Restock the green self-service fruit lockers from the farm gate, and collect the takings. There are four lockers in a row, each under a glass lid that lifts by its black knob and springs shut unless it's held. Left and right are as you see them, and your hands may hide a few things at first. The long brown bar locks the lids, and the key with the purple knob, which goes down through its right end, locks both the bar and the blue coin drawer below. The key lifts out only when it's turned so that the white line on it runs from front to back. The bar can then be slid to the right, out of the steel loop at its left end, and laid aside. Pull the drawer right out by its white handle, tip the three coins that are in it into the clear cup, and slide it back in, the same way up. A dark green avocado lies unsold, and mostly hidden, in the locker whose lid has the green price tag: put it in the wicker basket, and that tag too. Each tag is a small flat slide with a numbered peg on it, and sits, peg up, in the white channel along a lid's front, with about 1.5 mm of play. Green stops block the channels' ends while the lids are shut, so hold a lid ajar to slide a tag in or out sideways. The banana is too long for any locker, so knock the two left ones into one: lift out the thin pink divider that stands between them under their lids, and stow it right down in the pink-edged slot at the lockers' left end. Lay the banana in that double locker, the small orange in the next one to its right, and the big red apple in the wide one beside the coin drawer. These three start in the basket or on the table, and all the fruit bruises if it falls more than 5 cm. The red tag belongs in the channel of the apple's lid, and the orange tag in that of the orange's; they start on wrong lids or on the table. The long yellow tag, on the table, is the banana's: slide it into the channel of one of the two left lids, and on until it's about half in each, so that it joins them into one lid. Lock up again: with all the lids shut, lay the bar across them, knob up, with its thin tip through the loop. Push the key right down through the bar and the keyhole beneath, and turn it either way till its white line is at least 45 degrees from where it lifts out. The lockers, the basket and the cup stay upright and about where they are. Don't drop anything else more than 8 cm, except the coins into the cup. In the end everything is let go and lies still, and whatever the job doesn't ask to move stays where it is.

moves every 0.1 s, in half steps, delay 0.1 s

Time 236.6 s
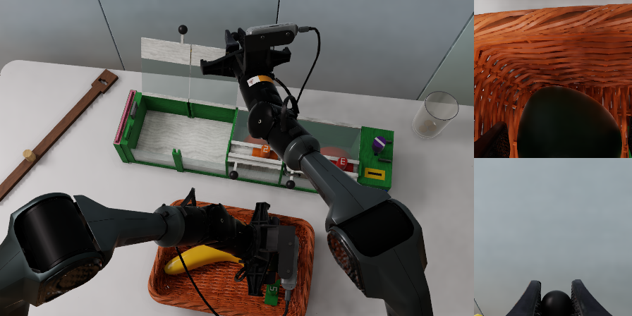C566 R496682398470522593595514527018 L521728301552586500490506401068

L498502496
hold
R500500502502500502500 L492486497
R500500502502498502500 L486470498
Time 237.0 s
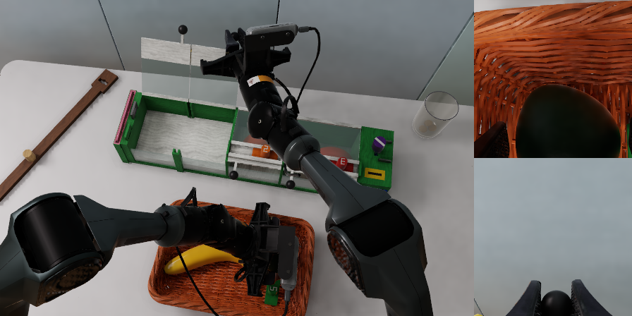C566 R496682398470522593595514527018 L521728301551586499489505401068

R500498502505496505500 L462456502498494502500
R500498502505494509500 L438450505498490504500
R500498502505494509500 L434458508497486506500
R500498502505492511500 L425472511497482508489
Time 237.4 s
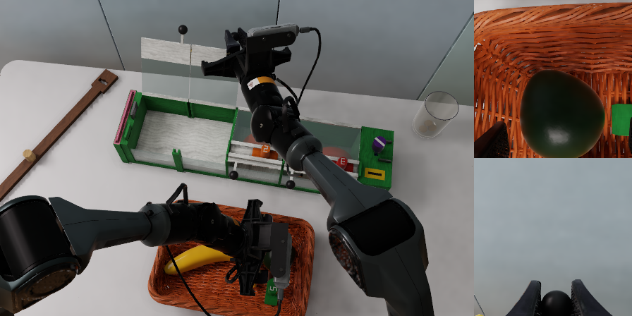C566 R496682398467519592594515531018 L514720301550586500492504400068

R500498502505492511500 L415484512495476511489
R500500502504492514500 L403490511495472513494
R500500504503494512500 L427494511495478511500
R500500504501496510500 L433494512497480508500
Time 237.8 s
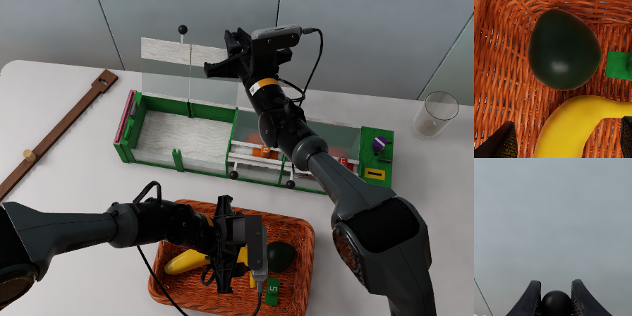C566 R496682398462515591592519535018 L502718302545589503504501400058

R500500502501498508500 L439494511497480508500
R500500502501498508500 L437496509497480508500
R500500502501498508500 L445496509499482506500
R500500502501498506500 L453498508499486506500
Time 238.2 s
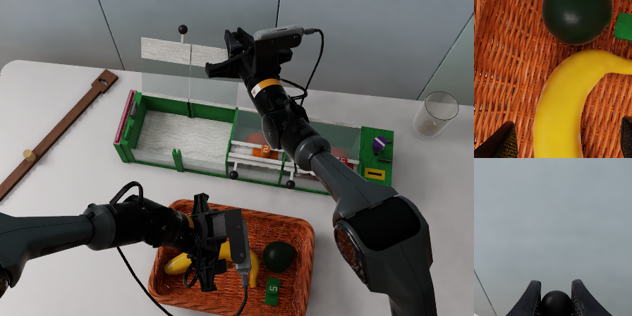C566 R496682399460514591591520537018 L494717302541591505512500401058

L462498506498488504500
L468498506498490504500
L470498506498492502500
L472500503500492502500
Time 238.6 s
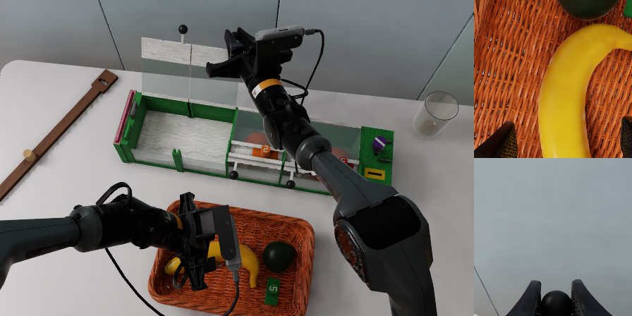C566 R496682399460513590590522537018 L489716303538592506517499402058

L472500503500492502500
L472500505500492502500
L477498507500494502500
L485498506
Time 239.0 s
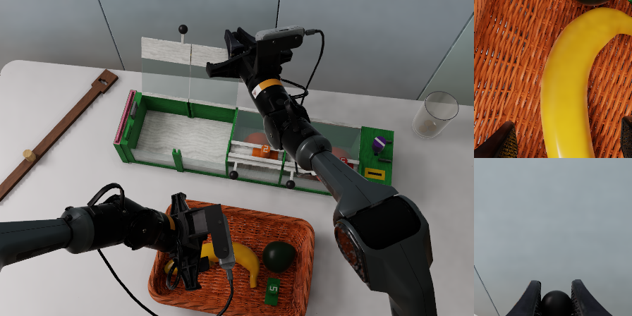C566 R496682399459513590590522537018 L486716303537593507520499402058

L488500503
L490500503
L492500503
L492500503
L494500503
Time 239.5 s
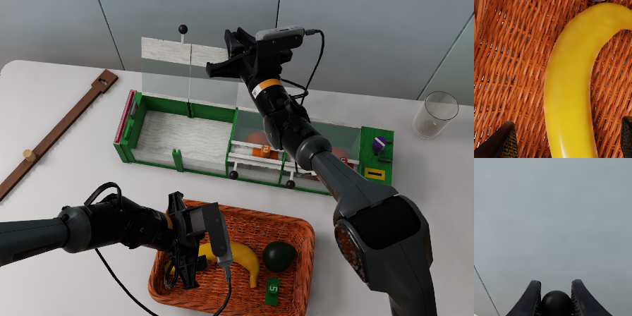C566 R496682399459513590590522537018 L485716303536593507521499402058

L496500502
hold
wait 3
L502508502502500500493
L506516501500500500493
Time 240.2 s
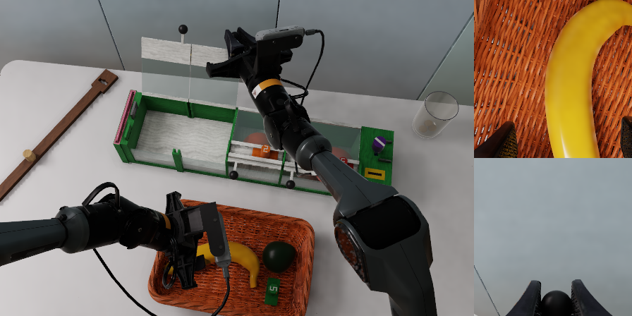C566 R496682399459513590590522537018 L484716303536593507521499402057

L510534501
L514548500
L514546498
L514540498
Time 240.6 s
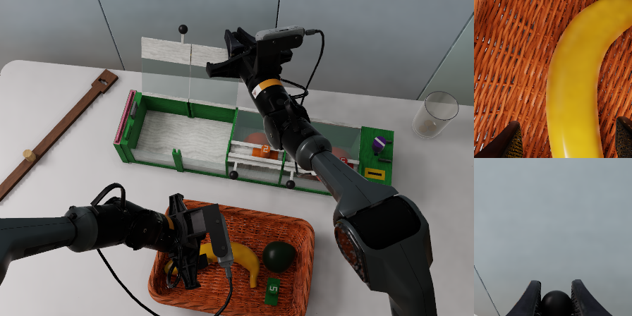C566 R496682399459513590590522537018 L485720304536593507522499402052

L512534499
L512532497
L509528495
L509526495
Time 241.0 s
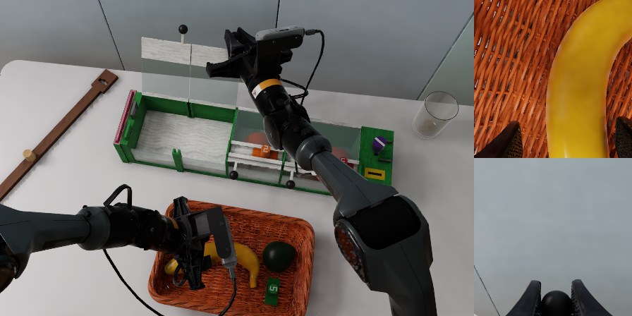C566 R496682399459513590590522537018 L487725305537593508523499403052

L507520495
L505520495
L505522495
L505520495
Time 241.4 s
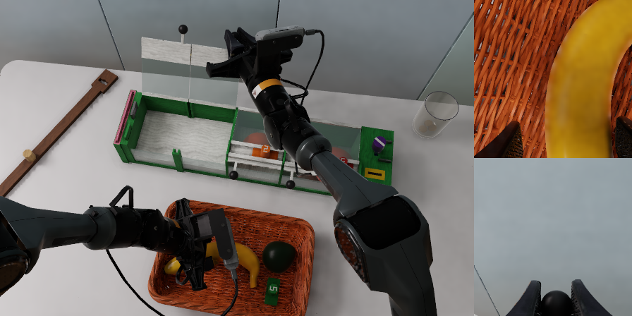C566 R496682399459513590590522537018 L487728305537593508523499403052

L505516493
L503510494
L503508494
L503508494
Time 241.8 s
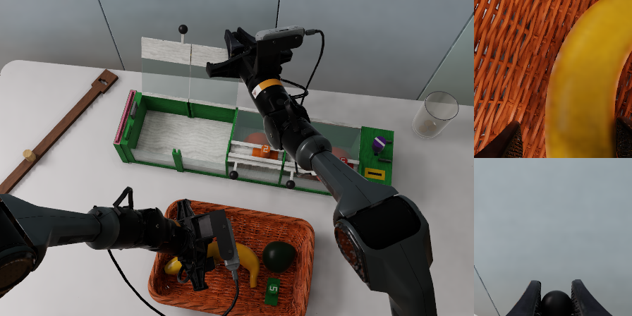C566 R496682399459513590590522537018 L488729305537593508523499403052

L503508494
L501506494
L502502496
hold
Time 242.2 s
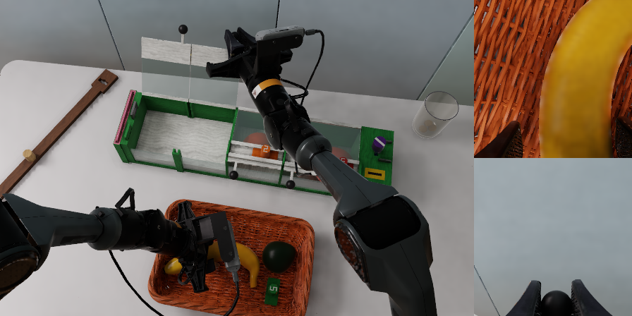C566 R496682399459513590590522537018 L488730304537593507522499402052

hold
hold
hold
L500500500500500500470
L500500500500500500470
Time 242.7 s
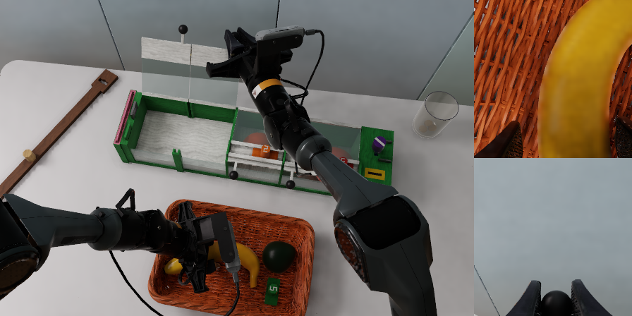C566 R496682399459513590590522537018 L488730304537593507522499402046

L500500500500500500482
L500500500500500500485
L500500500500500500486
L500500500500500500486
L500494500
L500486500
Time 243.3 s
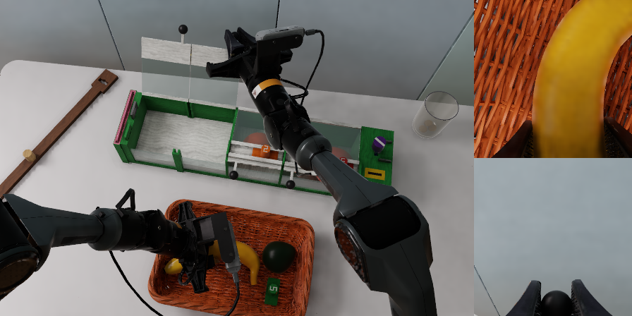C566 R496682399459513590590522537018 L488730304537593507522499402036

L500462500
L500440500
L499408506
L496386515502500498490
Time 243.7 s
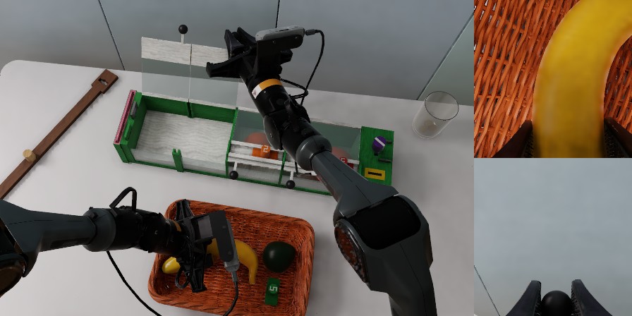C566 R496682399459513590590522537018 L487725304536593507522499402036

L484386538506498497490
L470396556506498499490
L463430575508498499490
L460454585506496499490
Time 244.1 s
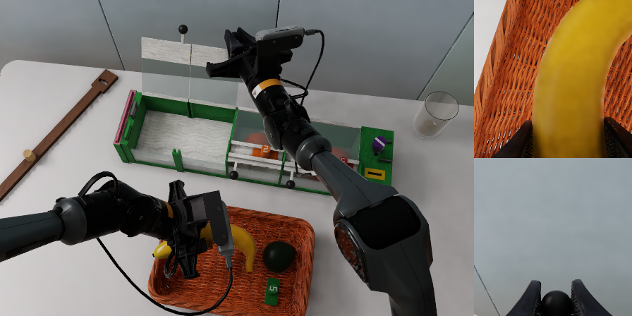C566 R496682399459513590590522537018 L485709308537593508521500402036

L464472587508500499490
L470478588508498497490
L476484589506496497490
L479488591506494497490
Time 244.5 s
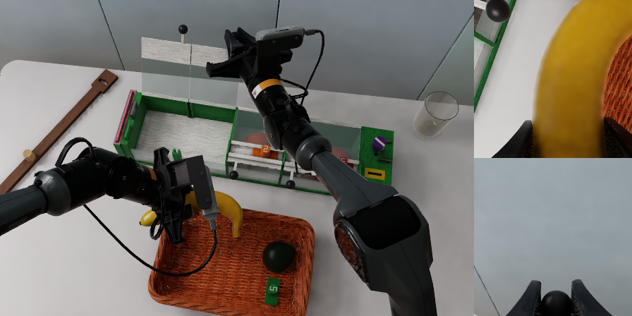C566 R496682399459513590590522537018 L479705324537592512522504403036

L486488566
L488488568
L487488574502496498490
L484486590504492498490
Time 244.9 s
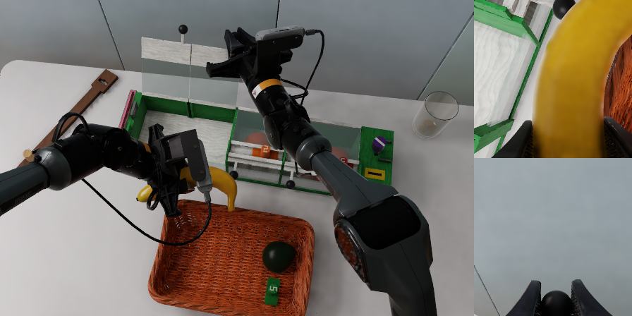C566 R496682399459513590590522537018 L477705335537592514524505403036

L488486568504494498490
L488486568504494498490
L487486574504494498490
L482486589504492498490
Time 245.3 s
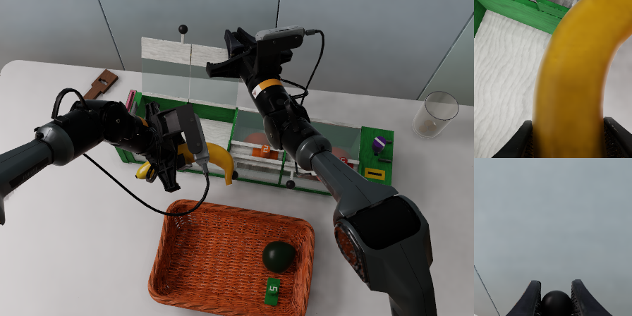C566 R496682399459513590590522537018 L475704346537591517527507404036

L484486568502494498490
L485488562502494500490
L486488556
L486488556504496500490
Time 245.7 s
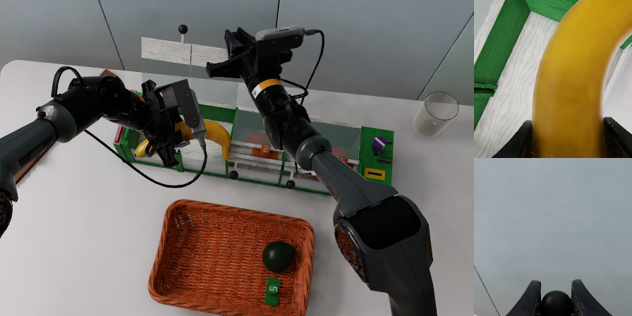C566 R496682399459513590590522537018 L474704357538591519530507405036

L484488550
L485488542
L488488534502498500490
L487490530
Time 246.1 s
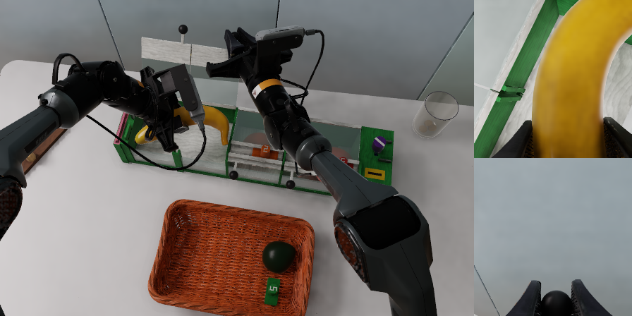C566 R496682399459513590590522537018 L473704363538590520532508406036

L487490528502496500490
L487490526
L489488525
L489488525
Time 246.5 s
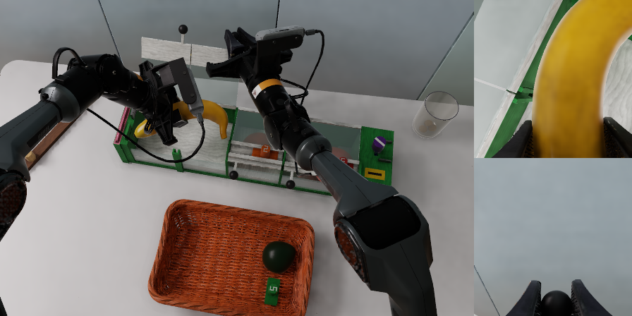C566 R496682399459513590590522537018 L472704366538590520532508406036

L488488522
L490490515
L489490511
L491490509
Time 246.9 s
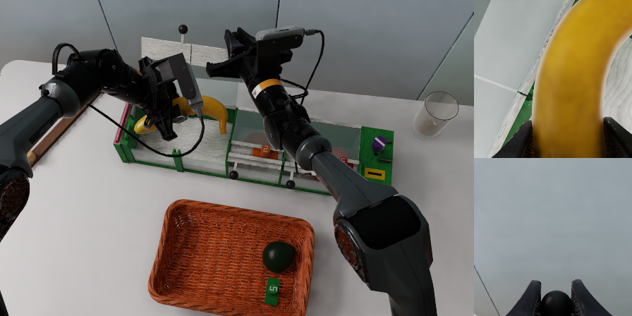C566 R496682399459513590590522537018 L472704368538590520533508406036

L491490509
L491490509
L493492507
L495494505
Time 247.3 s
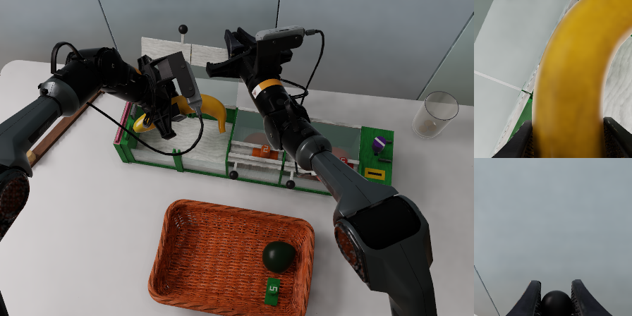C566 R496682399459513590590522537018 L471703368538590521533508406036

L498496502
L500496500
hold
hold
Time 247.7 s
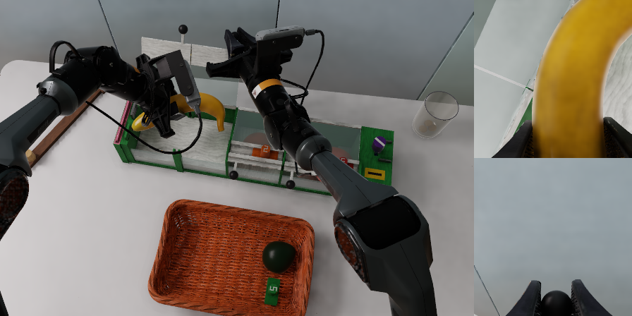C566 R496682399459513590590523537018 L471703369537590521533508406036

L500504500
L502512500502502500490
L502532500
L502550500
L502568500502504500490
L502574500
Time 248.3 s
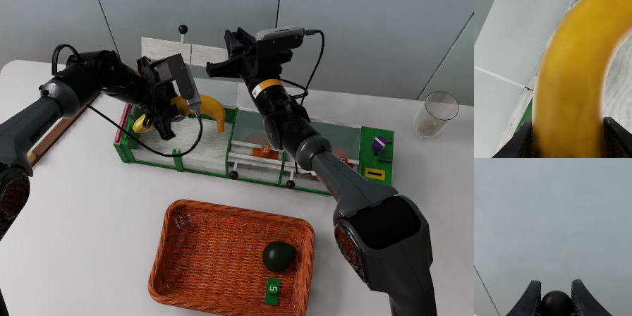C566 R496682399459513590590523537018 L471708369537590522533509406036

L502562500
L502550500
L502542500
L502538500
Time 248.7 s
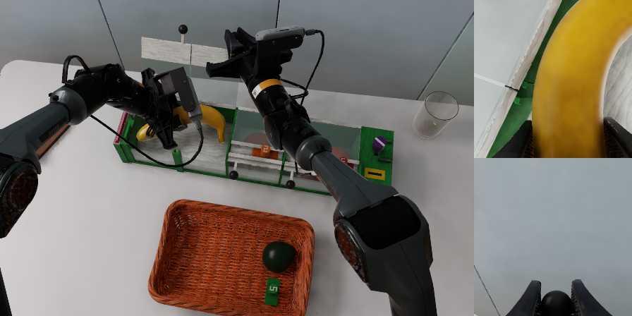C566 R496682399459513590590523537018 L471716369538590522531510406036

L502536498
L500532496
L500526496
L500526496
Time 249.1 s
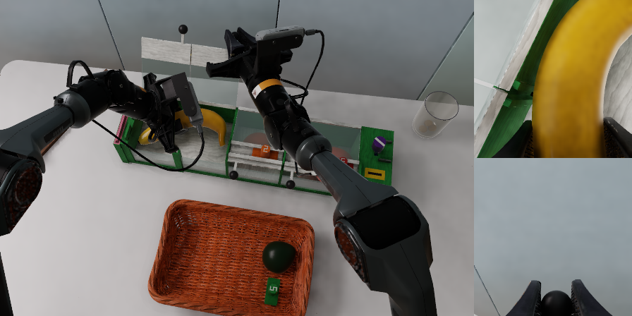C566 R496682399459513590590523537018 L471719369538590522531510406036

L500528496
L500530496
L500524496
L500518496
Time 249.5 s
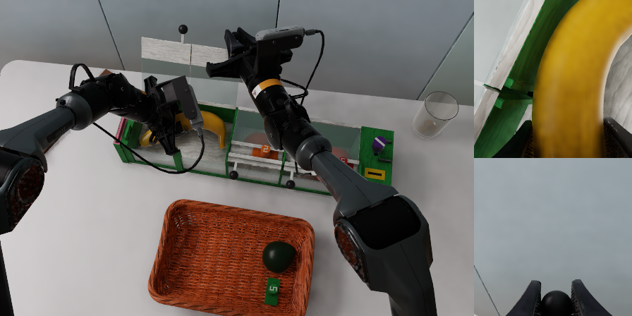C566 R496682399459513590590523537018 L471722369538590522531510406036

L500512496
L500510496
L500512496
L500510496
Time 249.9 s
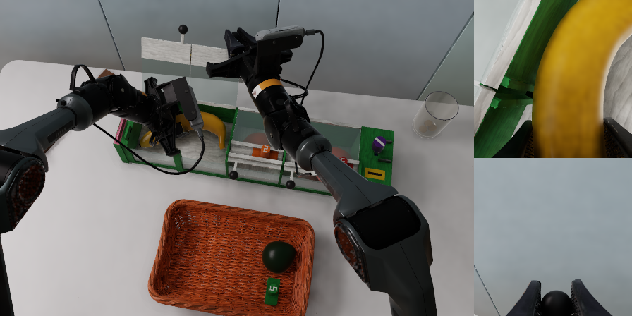C566 R496682399459513590590523537018 L471722369538590522531510406036

L500506498
hold
hold
hold
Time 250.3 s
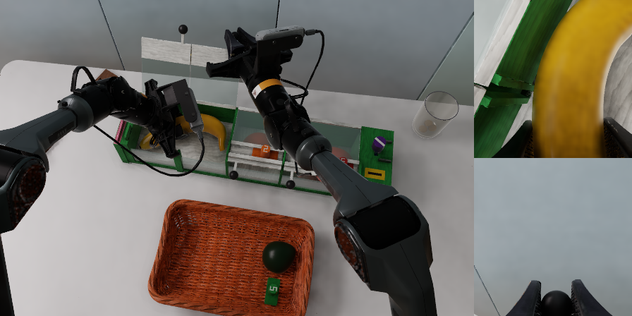C566 R496682399459513590590523537018 L471724369538590522531510406036

L500500500500500502514
L500500500500500502511
L500500500500498500507
hold
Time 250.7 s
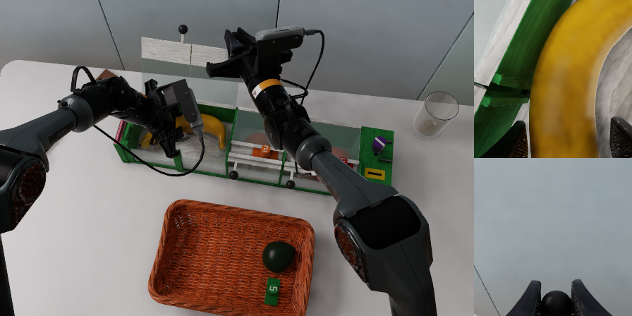C566 R496682399459513590590523537018 L471724369538590522532510406046

hold
hold
L498492496
L495482493
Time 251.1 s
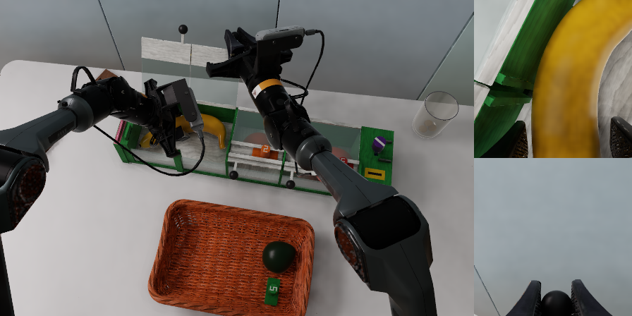C566 R496682399459513590590523537018 L471724369538590522532510406046

L491452491
L489424489
L491432491
L485430492498498500500
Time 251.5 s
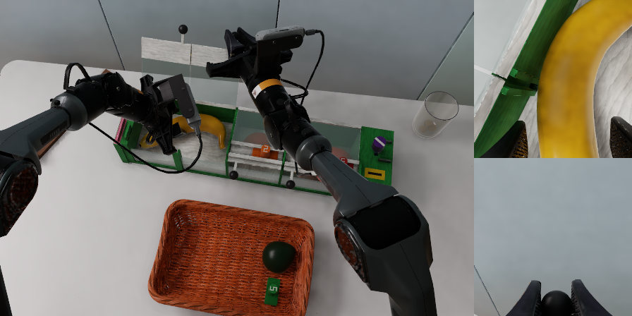C566 R496682399459513590590523537018 L470716367538590522533510406046

L481422494498494500500
L475408497498490500500
R497496492498502500500 L466402498500484498492
R494492487 L457406497500480498492
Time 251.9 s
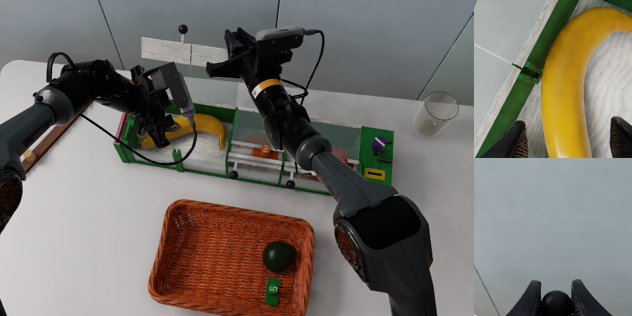C566 R496682399459513591590523537018 L467704366536590522537508407043

R493488479 L453410495500478498495
R494490481498502500500 L464434498500484500500
R490484465496504498500 L461434497498482500500
R486478449494508499500 L455430495498478498500
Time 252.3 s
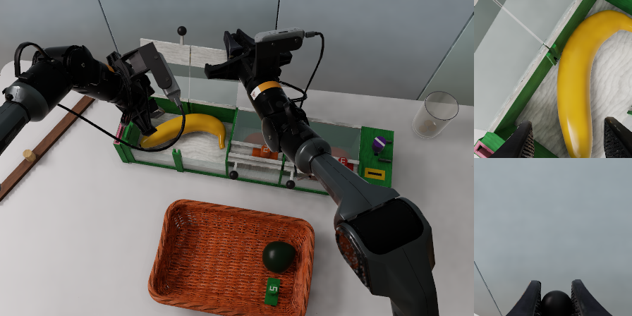C566 R495680396461513591591523536018 L461694366534590525546508411038

R483476440492508499500 L449426494498476498500
R481480428492510497500 L439444495500470498500
R480484416490510497500 L433466494500466498500
R481488422491508495500 L439486491498470498500
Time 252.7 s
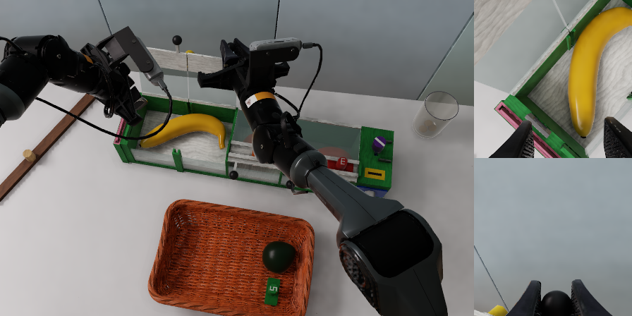C566 R494677387465517592592524530018 L454685365531591529558506419038

R480498420491508495500 L437510491498468498500
R480506416491508495500 L431524492500466498500
R481510424493506495500 L437526495502468498500
R481518422491508493500 L433528496502466498500
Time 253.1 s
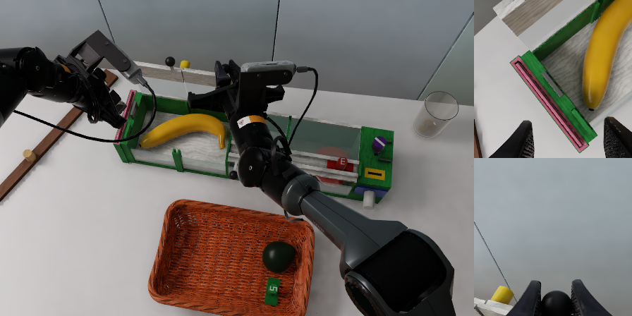C566 R492676373471523593594524523018 L442688362525591532573504432038

R480526420491508493500 L429530496502464498500
R481528426491506493500 L435526498502466498500
R483538425491506493500 L433528496502466498500
R481546426491506491500 L431530496500464498500
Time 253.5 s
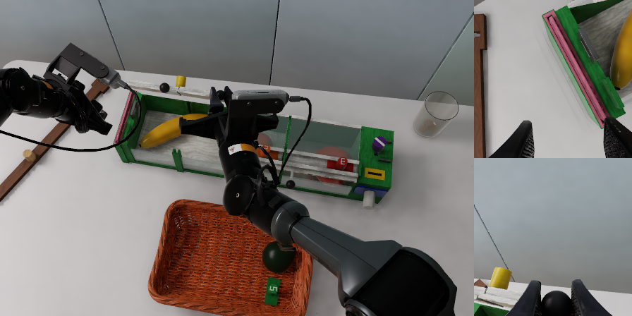C566 R490680362476528593596523517018 L432694361520592535585502447038

R484544433493506491500 L435526498502468500500
R485554437491506491500 L431528496502466500500
R485562437491506491500 L429530494502464500500
R485558445493506491500 L435526496502468498500
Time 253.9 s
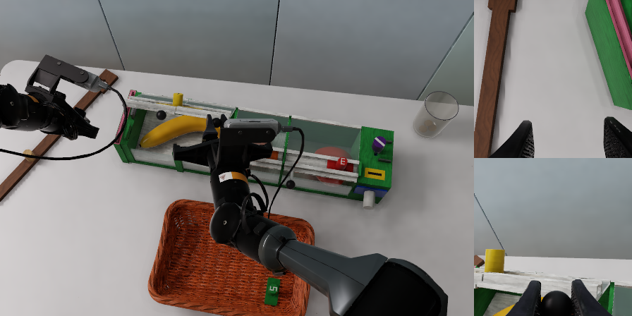C566 R489687353481533592597522512018 L423700359514592537592502462038

R488566451493508491500 L433528496500466498500
R489572455493508491500 L429530496500464498500
R489568461493506493500 L435530496500468500500
R490574467493506493500 L433536492500466500500
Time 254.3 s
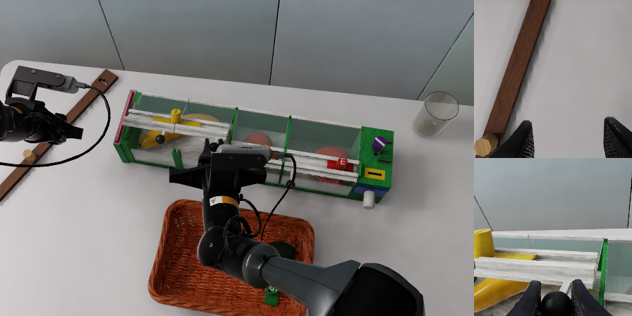C566 R488698346487538592598519506018 L411705358506592538599500483038

R491576475493506493500 L433540492498466500500
R494568481493506493500 L437538493498468498500
R494548487495504495500 L443534495500472498500
R495526493499504494500 L451528494500476500500
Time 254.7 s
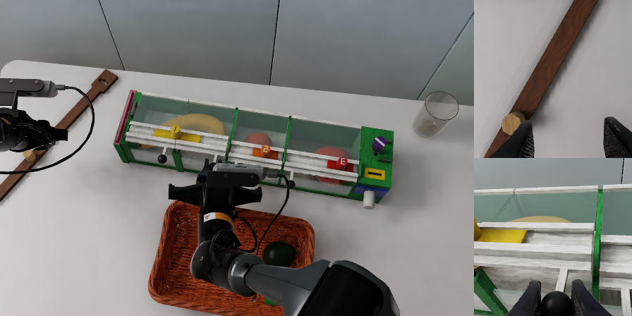C566 R487709343491543590599517502018 L402711356501593538600500499038

R495516493 L459524495500480500500
R495512493 L465520496500484500500
R495508493 L470516498500488500500
R495506495 L476514499500490500500
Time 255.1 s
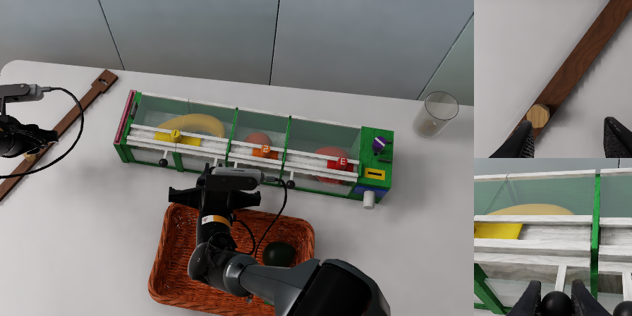C566 R488712343493544590599516500018 L396714355497593537599499510038

R495504495 L480512498500492500500
R495502493 L482512498498492500500
R495500493 L482512498498492500500
R495500495 L480512498500492500500
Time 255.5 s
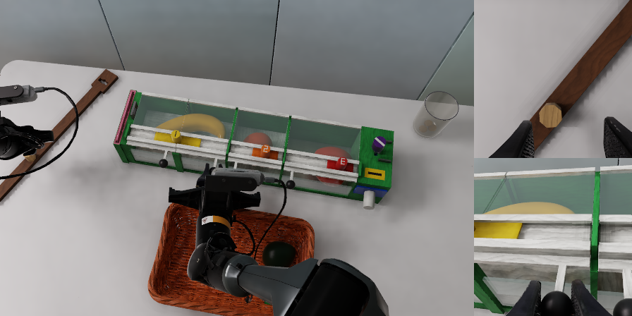C566 R488713343493544590599515500018 L393716355495593536599499516038

R495502493 L484508500
R495502495 L490504501
R495502495 L494504501
R498502496 L496504498
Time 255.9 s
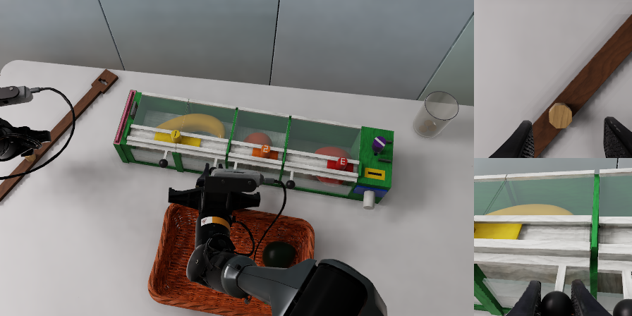C566 R488713343494543590599515500018 L392717355494593537598499518038

R500502496 L496504498
R500502496 L496502498
hold
R500502496
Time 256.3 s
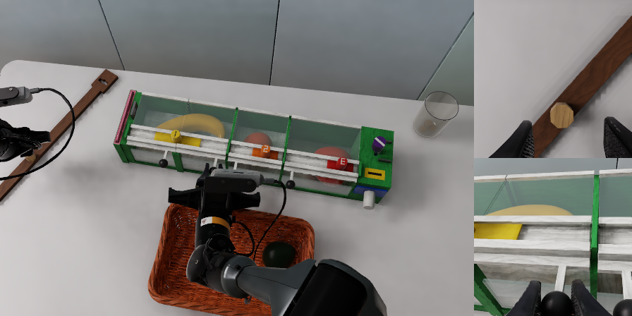C566 R488712343494542590599515500018 L391717355494593537598499519038

R500504498
R500504498
R500502498
R500502498498500498520
R500502498498500498520
R498502496498500500512
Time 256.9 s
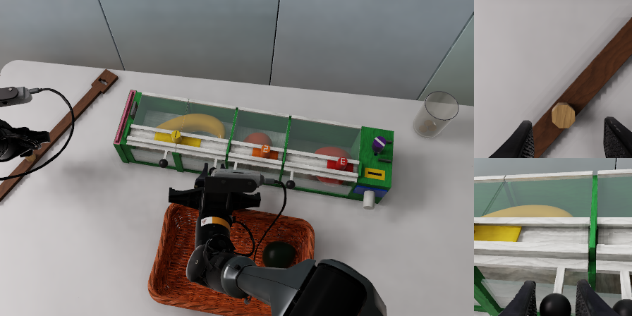C566 R488712343495542590599514499035 L391717355494593537598499519038

R494502497
R496502498
R496502498
R496492486 L500508502498500500493
R497482476 L498514504500500500493
R500454464 L499528506
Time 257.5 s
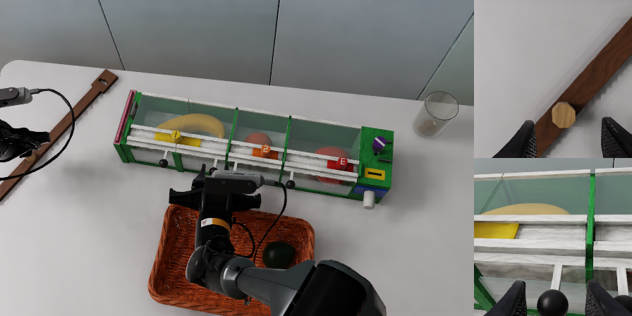C566 R488713341495543590599514499036 L391718354494593536598499518034

R500428462 L497534508
R498424468 L499534508
R502416480502498500514 L499536506
R505412489500498498514 L499534506
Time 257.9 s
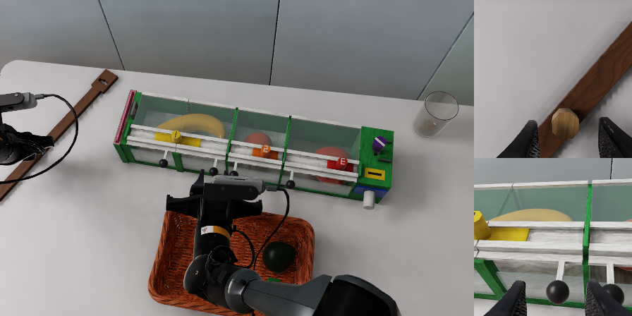C566 R488703335494544590599514499042 L391724355494593536598499517032

R505408493500496498508 L497536506
R521416504498488498500 L499530506
R536424514496478498500 L499524506
R530450513496482498500 L498514504
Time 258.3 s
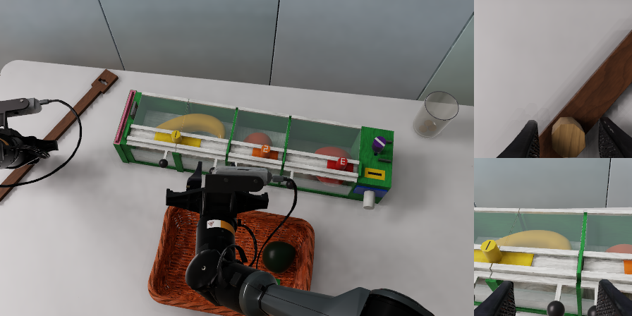C566 R491690335491545589599513504050 L391730356494593536598500517032

R548476516496478496500 L500506502
R558492517493474495500
R569498518491468495500
R575496521491470495500
